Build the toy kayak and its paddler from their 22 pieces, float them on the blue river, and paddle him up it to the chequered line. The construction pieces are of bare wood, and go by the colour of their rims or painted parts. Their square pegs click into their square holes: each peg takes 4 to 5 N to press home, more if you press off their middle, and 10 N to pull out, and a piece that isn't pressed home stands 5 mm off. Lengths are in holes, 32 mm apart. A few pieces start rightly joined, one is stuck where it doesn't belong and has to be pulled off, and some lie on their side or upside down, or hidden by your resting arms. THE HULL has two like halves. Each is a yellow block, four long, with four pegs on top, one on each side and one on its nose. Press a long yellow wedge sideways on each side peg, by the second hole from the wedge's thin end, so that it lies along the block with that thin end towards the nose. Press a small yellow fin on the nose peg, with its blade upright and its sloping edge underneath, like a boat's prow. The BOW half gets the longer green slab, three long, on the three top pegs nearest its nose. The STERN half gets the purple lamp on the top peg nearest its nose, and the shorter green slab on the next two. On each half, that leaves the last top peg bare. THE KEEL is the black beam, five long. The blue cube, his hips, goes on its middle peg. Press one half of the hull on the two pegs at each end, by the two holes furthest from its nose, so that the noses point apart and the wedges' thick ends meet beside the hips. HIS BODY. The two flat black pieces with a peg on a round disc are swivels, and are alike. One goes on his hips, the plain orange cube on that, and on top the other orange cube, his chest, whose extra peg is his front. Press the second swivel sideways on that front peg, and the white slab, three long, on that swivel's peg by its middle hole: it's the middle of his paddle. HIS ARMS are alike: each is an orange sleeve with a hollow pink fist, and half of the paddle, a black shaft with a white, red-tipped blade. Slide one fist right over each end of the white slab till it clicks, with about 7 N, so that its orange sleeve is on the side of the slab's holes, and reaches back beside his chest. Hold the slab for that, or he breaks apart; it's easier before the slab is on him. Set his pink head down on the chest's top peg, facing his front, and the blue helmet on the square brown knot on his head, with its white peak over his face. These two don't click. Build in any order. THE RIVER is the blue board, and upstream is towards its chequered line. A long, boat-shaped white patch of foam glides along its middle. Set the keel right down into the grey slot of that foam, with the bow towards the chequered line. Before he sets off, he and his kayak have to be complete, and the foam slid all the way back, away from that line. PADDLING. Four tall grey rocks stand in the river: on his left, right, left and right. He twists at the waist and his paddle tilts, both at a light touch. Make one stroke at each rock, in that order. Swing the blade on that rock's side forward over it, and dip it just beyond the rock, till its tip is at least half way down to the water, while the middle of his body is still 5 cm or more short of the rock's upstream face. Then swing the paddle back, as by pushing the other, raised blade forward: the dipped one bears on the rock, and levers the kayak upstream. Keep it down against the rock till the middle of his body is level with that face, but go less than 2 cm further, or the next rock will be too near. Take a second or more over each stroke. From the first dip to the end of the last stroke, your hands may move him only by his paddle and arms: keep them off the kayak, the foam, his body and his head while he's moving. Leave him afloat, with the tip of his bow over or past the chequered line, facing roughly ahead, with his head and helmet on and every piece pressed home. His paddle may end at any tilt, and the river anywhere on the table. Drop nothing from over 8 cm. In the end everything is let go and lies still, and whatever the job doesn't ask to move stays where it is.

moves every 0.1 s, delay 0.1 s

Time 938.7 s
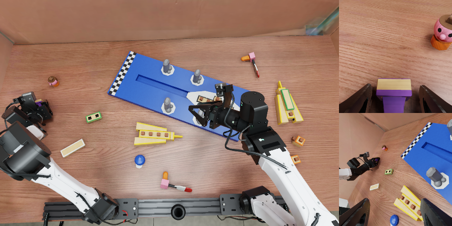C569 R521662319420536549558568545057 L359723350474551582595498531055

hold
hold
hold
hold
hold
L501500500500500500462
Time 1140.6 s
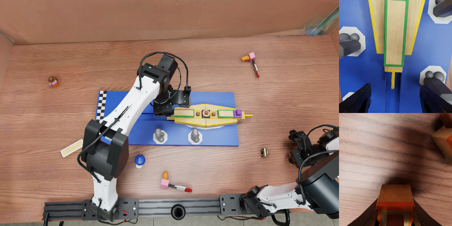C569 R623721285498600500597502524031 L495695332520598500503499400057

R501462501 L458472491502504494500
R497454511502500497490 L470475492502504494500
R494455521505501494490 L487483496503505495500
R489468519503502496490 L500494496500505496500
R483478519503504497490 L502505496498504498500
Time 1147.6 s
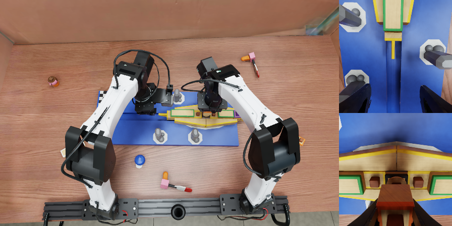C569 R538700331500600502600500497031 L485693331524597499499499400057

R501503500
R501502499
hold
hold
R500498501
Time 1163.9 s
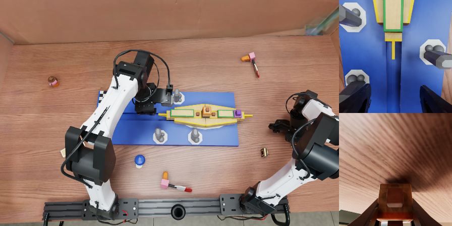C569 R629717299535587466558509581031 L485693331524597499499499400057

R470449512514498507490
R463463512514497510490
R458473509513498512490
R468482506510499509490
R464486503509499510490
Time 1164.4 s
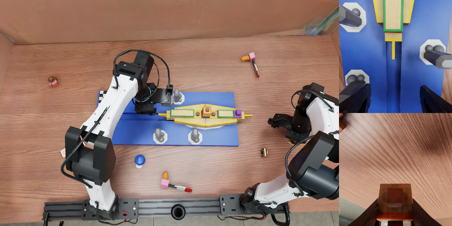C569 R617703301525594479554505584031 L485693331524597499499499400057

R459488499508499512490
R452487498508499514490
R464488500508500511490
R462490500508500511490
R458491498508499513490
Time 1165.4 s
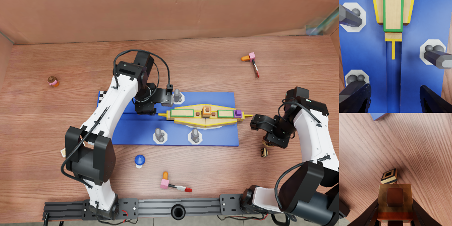C569 R587699298496600493545508589031 L485693331524597499499499400057

R462492497507500513490
R461493498506501513490
R456494496506500514490
R450494496508500516490
R462493498507501513490
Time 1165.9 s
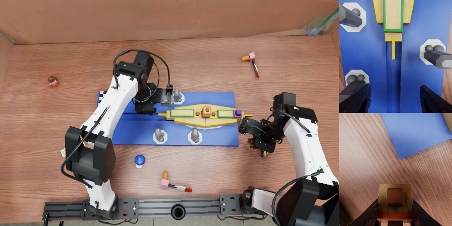C569 R572699296480598499541509591031 L485693331524597499499499400057

R461494499507501514490
R457496498507500515490
R450496496507499517490
R462494497505501514490
R461494496504501514490
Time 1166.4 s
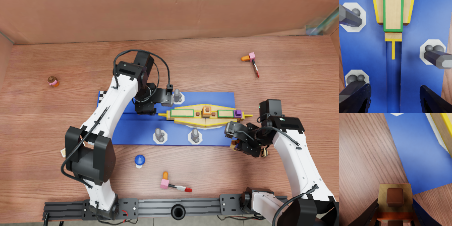C569 R558699295466594506536508593031 L485693331524597499499499400057

R457495496505501515490
R450496494506500518490
R462495494503501515490
R462495492502501515490
R458497493503501516490
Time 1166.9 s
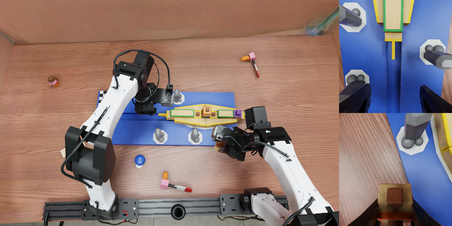C569 R544701294451587513532504595031 L485693331524597499499499400057

R452498491503500518490
R464496491500501514490
R465498490499501514490
R460499491501501515490
R455501488501500517490
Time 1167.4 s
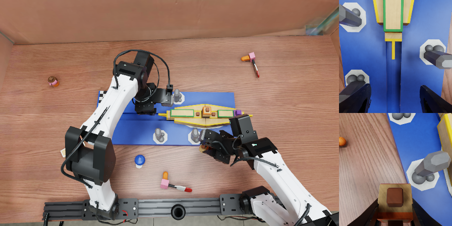C569 R528703293437575518527499596031 L485693331524597499499499400057

R468500488497501513490
R469503488496501512490
R464505491499500514490
R459510488498499514490
R473510487494501509490
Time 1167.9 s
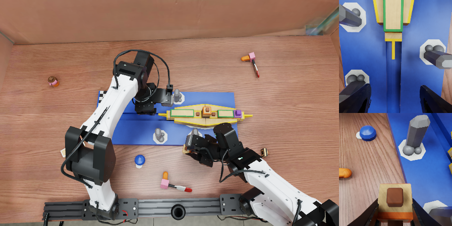C569 R512706291423561520523498597031 L485693331524597499499499400057

R475513488494502508490
R471514493498502510490
R471518493498501509490
R480519492495502505490
R490519495495503502490
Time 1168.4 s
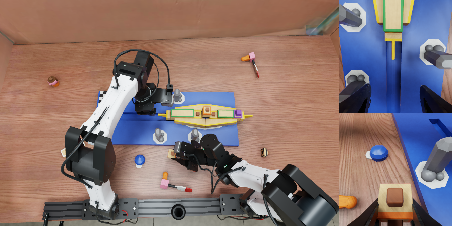C569 R501712288415550519521498598031 L485693331524597499499499400057

R495517499496503501490
R498517499497503500490
R498513499
R498510499
R498508500
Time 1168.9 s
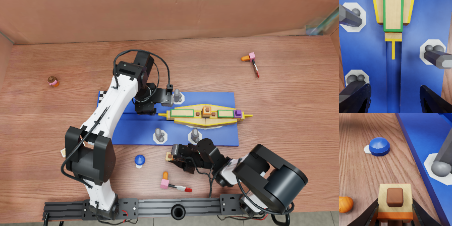C569 R501718288416550519522500597031 L485693331524597499499499400057

R498504500
R498501499
R498501500
R497503500
R498506500
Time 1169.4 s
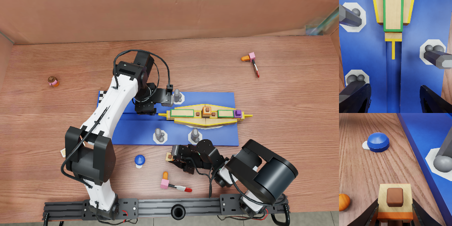C569 R501720288416550520523500597031 L485693331524597499499499400057

R498505499
R498502500
R499502499
R499501499
R499501499
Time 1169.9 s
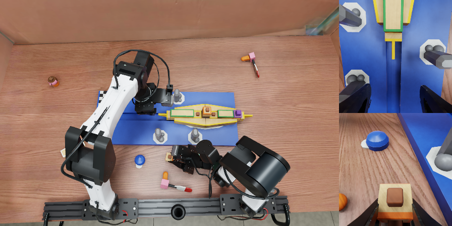C569 R501721288415549520523500597031 L485693331524597499499499400057

hold
hold
R499501499
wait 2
R499501499499500500527
R499501499500499500527
R499500500500499500518
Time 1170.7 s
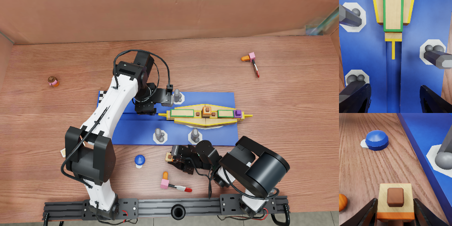C569 R501721288416550520524501597056 L485693331524597499499499400057

hold
R499498501
R498496502
R498496502
R498496502
R498496502
R498496502
R498496502
R496481504503500502500
R493467507504499504500
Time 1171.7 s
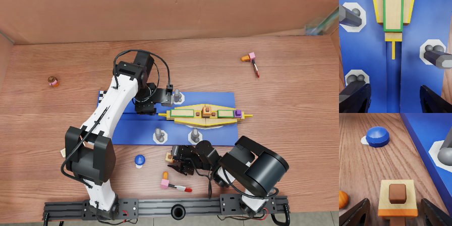C569 R502722287417553518524503597057 L485693331524597499499499400057

R490460510506499506500
R490454510506499506500
R493451508505499505500
R492452508506499506500
R503455510505505506500
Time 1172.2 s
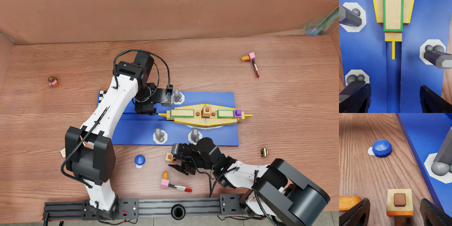C569 R501708287417552519524502597057 L485693331524597499499499400057

R519465508501512503500
R520469509501513503500
R528475510500517502500
R537485508497520500500
R533486508498518501500
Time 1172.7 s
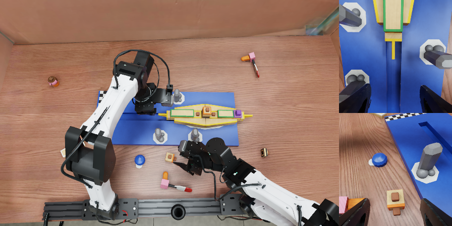C569 R510699286420553529537505593057 L485693331524597499499499400057

R533485510499519501500
R538488508497521499500
R532489509498518500500
R532483511500519501500
R537485509498521500500
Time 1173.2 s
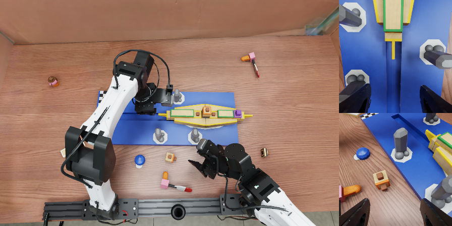C569 R524697287430557543557509582057 L485693331524597499499499400057

R530480510501518501500
R530473513503518502500
R535473511501519501500
R529475510502516502500
R529474509504516501500
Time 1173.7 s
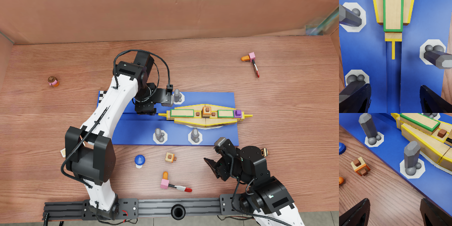C569 R539695288446563556577512562057 L485693331524597499499499400057

R533476506502516500500
R528477506503513501500
R524476506505510500500 L514495495500500498500
R523478503504508500500 L527490491500500497500
R526478503504510499500 L538486487500499495500
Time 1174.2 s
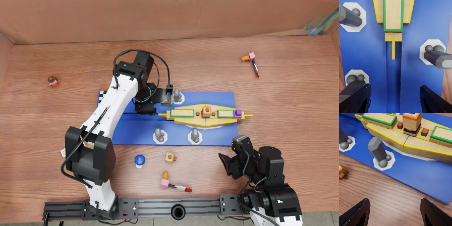C569 R554692289463568564591514538057 L488692330524597498499498400057

R516479504505505499500 L535485489501499495500
R516481503504504498500 L537483490501499493500
R521483503502507498500 L540483489501498492500
R528483503502510498500 L547483486501499491500
R519483504503505498500 L538485490501499491500
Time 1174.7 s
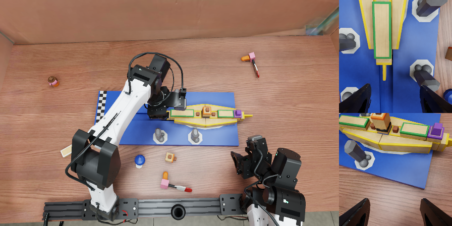C569 R564690289474570566596514523057 L500690325527596498498499400057

R518484504503504497500 L538486490500498491500
R521484504502506497500 L542488489500498491500
R528484504501510497500 L549488486500498490500
R521485504502506497500 L540490487500499492500
R521486503502506497500 L538491487499498492500
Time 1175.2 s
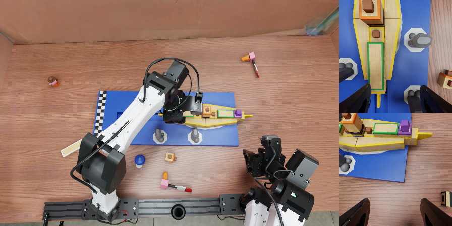C569 R573688289485573567599513508057 L515688321534594499498500400057

R525486503502508496500 L540493487499498492500
R530486504501511496500 L547494483499499491500
R522487504501507496500 L537496485498499493500
R525487503501508496500 L536500485497499493500
R531487503500511494500 L540502486497499493500
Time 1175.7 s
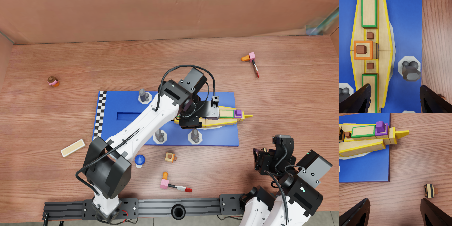C569 R581688288493575566599514495057 L528687317542591502499502400057

R537487503499513494500 L546505482496499493500
R529488503500510494500 L536508483495499495500
R530489502499511495500 L536512485494499496500
R533489501499513495500 L540513485495499495500
R539488501498516495500 L547515483496499494500
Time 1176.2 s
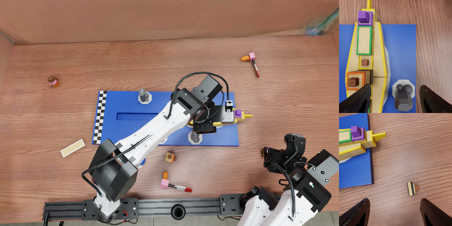C569 R593687289506578562597510479057 L543687312550587502499503400057

R531489501499513496500 L537512484495500496500
R531490501499514496500 L535513484495499497500
R535490500499515495500 L539514486496499495500
R540490500498517495500 L546516484496499494500
R531490499498514496500 L535515484496500497500
